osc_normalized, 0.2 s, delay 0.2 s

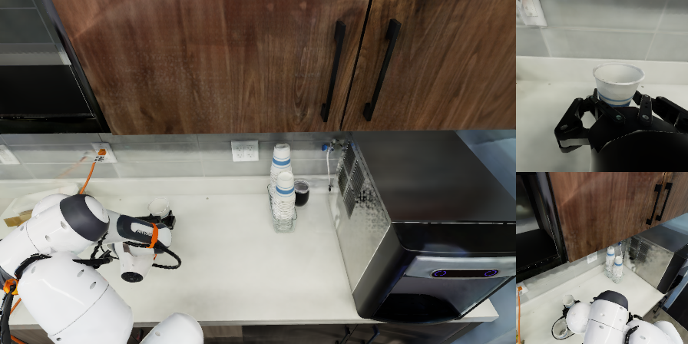R 639 184 88, 97 -1 -25, 0 -100 4, 76. Camera -125 -215 1043, 72 -2 -69, -3 -100 -1

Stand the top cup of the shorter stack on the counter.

[0.003, -0.006, -0.005, -0.005, 0.004, -0.003, -0.70]
